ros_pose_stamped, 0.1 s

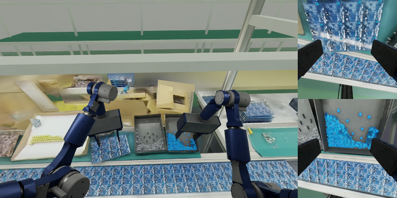R 569 -185 122, 24 19 -95, 5 -98 -19, 86. L 558 195 111, 1 -1 -100, 28 -96 1, 86. Base. Camera 115 0 687, 81 0 -59, -1 -100 -1
right_pose: {position: {x: 0.5689, y: -0.1852, z: 0.1224}, orientation: {x: -0.987, y: -0.015, z: -0.125, w: 0.096}}
right_gripper: {position: 0.0860}
left_pose: {position: {x: 0.5577, y: 0.1946, z: 0.1110}, orientation: {x: 0.990, y: 0.140, z: 0.004, w: 0.005}}
left_gripper: {position: 0.0860}
base: {forward: 0.0000, left: 0.0000, turn_left: 0.000}

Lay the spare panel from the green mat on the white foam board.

right_pose: {position: {x: 0.5690, y: -0.1851, z: 0.1225}, orientation: {x: -0.987, y: -0.015, z: -0.126, w: 0.096}}
left_pose: {position: {x: 0.5578, y: 0.1946, z: 0.1110}, orientation: {x: 0.990, y: 0.140, z: 0.004, w: 0.005}}
left_gripper: {position: 0.0839}
